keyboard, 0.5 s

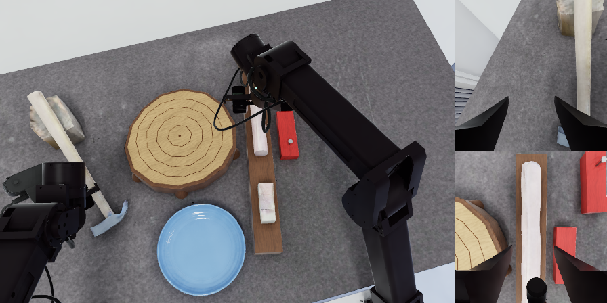R 73 647 397, 0 95 30, 100 -1 4, 59. L -365 626 148, -60 75 28, 71 34 62, 62. Camera 752, -1 92 40, 100 1 0

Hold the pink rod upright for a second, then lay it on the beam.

R> a1 f32 w11 x44 L> x1
